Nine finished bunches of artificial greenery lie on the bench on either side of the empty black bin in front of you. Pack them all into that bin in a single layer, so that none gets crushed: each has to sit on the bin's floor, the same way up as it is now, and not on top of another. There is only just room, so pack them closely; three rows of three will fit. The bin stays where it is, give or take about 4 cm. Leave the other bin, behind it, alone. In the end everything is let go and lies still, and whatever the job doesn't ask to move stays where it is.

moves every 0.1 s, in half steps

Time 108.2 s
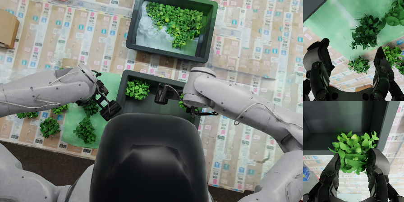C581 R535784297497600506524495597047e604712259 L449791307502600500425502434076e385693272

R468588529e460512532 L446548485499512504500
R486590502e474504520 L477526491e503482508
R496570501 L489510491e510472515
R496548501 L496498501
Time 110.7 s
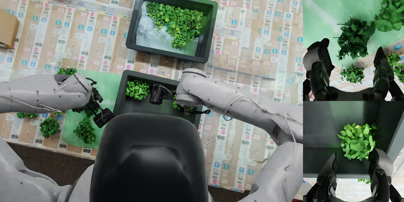C581 R532794298496600505522496598057e600708264 L445802303501600500423501436076e390686277

R538408511502476500514 L498532498e523502519
R568438513502462500514e549436475 L496528499
R598474511502452500515e559446458 L498524500498502500484
R613492513502442500508 L497522496498502500484
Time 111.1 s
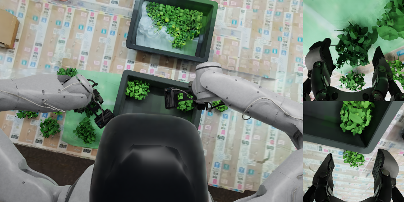C581 R545783299493600504488495599075e609697259 L445807303501600499423500437066e393687280

R620504508500440498500 L498512498500500500460
R616506507502442498500 L500504498500500500460
R603530504500448498500 L500500500500500500460e509490509
R600550505499450496500 L498500500500500500460e511488509
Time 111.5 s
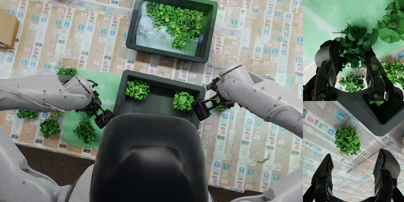C581 R564787300491600502450494586077e616690252 L445808303501600499423500436040e394687281

R575560504499458496500e488456516 L498500500500502502461
R554564499497468496500e483478523 L498500500500500502461
R528536498497486494500 L500500500500500500461
R508508503
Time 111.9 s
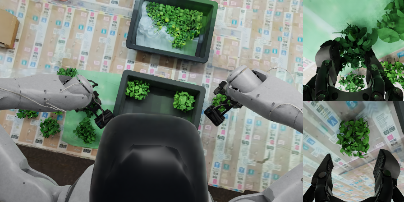C581 R572796300493600500435496576077e614685255 L444808303501600499423500437039e395686281

hold
R504500501
hold
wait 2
R502520502 L502474500
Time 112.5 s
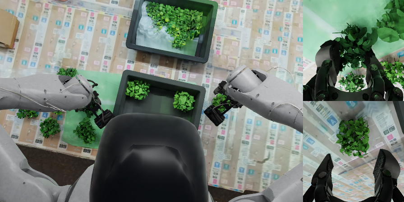C581 R572797300493600500435495576077e613685255 L444808303500600499423500437039e394685281

R500538500 L502450500
R497544494 L508414501502492500490
R497538494e475496528 L514390498502486500490
R500532498e473490528 L549396487502476498490
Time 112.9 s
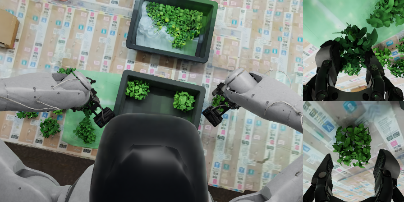C581 R572804300493600500435495576077e610687258 L446791301500600499428499430039e391677278

R502526500 L575412476502464498490
R498522500500500500483 L598438461502460498490
R497522496500500500483 L607460457502458500490
R500514498500500500460e484492514 L610482449500460500490
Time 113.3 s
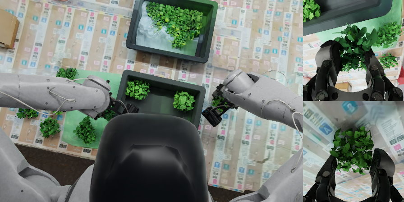C581 R572808300493600500435495576056e608688261 L463779294501600501455501411039e400674283

R498504498500500500460e484484516 L614494446500462500490
R500498502500498500460 L596522451498470500490e581556544
R498498502500498500460 L581544461498478498490e571572533
R498500500500500500460 L549574471496488499490
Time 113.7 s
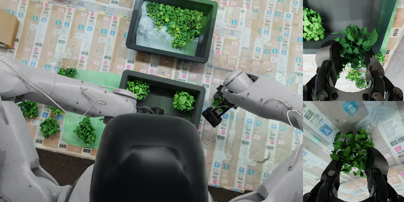C581 R573809300493600500435496576043e606686263 L480785286501600501475501403039e415683292

R498500500500500500460 L524590483
Re487486510 L503582492
Re485486512 L499566492e512552496
L500546498e503542495
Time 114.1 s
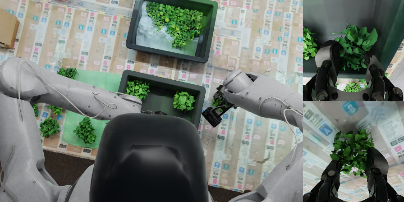C581 R572809300493600500435496575042e605685264 L482800285501600500475501403039e421693293

L499536494
L502524498
L500520498
L500514500
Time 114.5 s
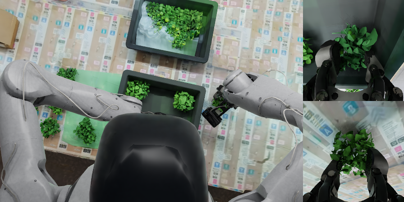C581 R572809300493600500435496576042e604684264 L482805285501600500476500403039e421697292

Re489488508 L500510498
Re489488508 L500506498500500500514
L500506498500500500511
L502504498500500500509
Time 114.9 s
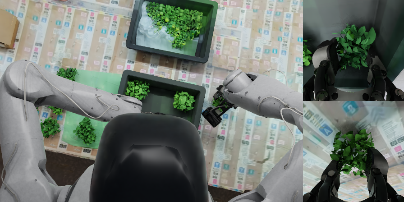C581 R572809300493600500435496575042e603683265 L482806284501600500476500403048e422698292

L502502498
hold
hold
hold
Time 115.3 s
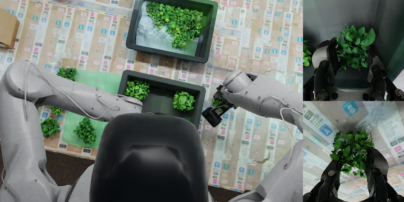C581 R572809300493600500435496576042e603682265 L482806284501600500476500403049e422697292

R500470500 L500476500
R500442500 L500452500
R492404497502512500490 L501416504
R485382490502522500490 L497392505500502500500
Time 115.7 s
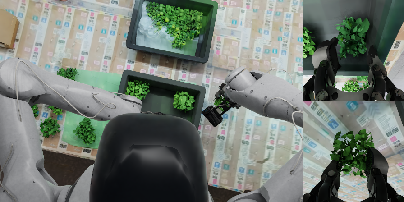C581 R571795298494600499439497579042e606675261 L481794283500600499475499403049e418692292

R450390474502536502490 L474406502502512498522e442452486
R426410458502548502490e493438481 L447434495502520498522e424464474
R403444436500552502490e475452505 L409470484500528500526
R398468429502556498490 L385492483500536500515
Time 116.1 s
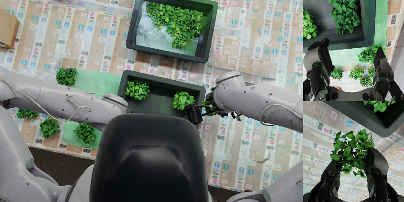C581 R555780290494600504475495597042e605665259 L469783282501600500457500410078e403684286

R390488420500556498490 L370506477498538500508
R388496418498554500490 L372506477500538500500e375496396
R392512418498546500490e453542553 L394530478500530500500e403516406
R396522419496538501490e447560556 L416554479498524500500
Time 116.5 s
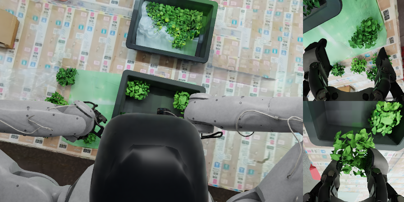C581 R533780276496600507516493598042e595668267 L448787279501600501434502425083e382683270

R423560436494524503490 L447560483496516503500
R452590458496510501490 L472556490498508502500
R481594476 L491532493
R494584485e482572517 L495510493
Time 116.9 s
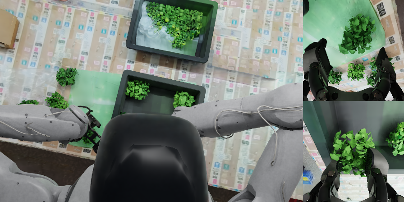C581 R524795270496600506524495597042e586682275 L443796278500600500430500429083e381686268

R501562494e493556507
R501548492
R499532496
R501524496
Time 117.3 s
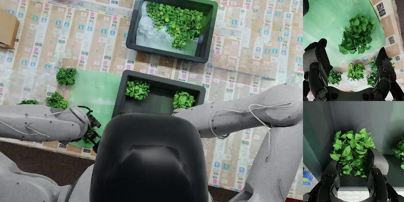C581 R524804269496600506524495597042e585689276 L443796277500600500430500429083e381686268

R500518498
R500514500
R500508500500500500514
R502506498500500500511
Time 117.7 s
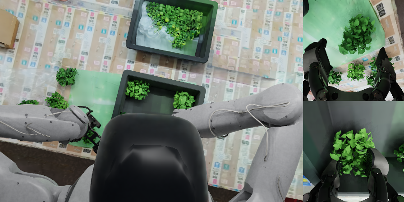C581 R524806269496600506524495597047e584691276 L443796277500600500430500429083e381686268

R500504498500500500508
hold
hold
hold
R500476500 L499518492
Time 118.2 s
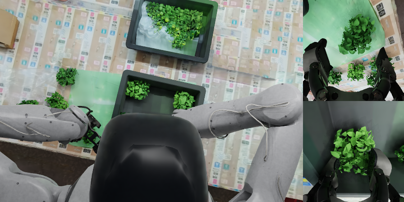C581 R524806269496600505524496597052e585690276 L443797277501600500430500429083e381687268

R500452500 L500536482
R502414502 L499542480
R504388501 L500538488
R533402504502502502527e569444458 L499532496
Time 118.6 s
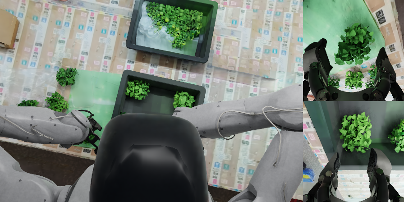C581 R526789268497600505524496597057e591680272 L443804275501600500430500429083e383690270

R561428504502504502527e589458440 L500528498
R598460497500508502528 L500526498498500500483
R621480498502510502515 L500522498500500500483
R632492492500514500508 L500512500500500500460
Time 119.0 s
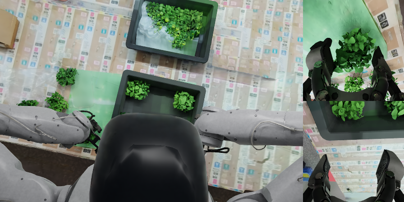C581 R546782268497600506527495596089e610674256 L443808275501600500430500429062e385693272

R630492492500514500500e606512357 L500504498500500500460
R630490492500516500500e597532336 L502500500500500500460
R626492491500518502500 L502500500500500500460
R624492493501518504500 L500500500500500500460
